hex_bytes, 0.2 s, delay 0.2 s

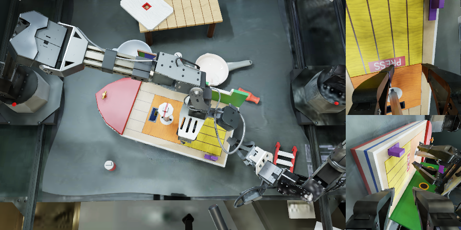R 171 722 143, -71 39 58, -40 -91 13, 27. L 50 735 180, 0 97 -26, -29 -25 -92, 41. Camera 825, 1 95 30, 100 -1 0

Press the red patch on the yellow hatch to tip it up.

8008008008008008009607FC7FB801800800800548
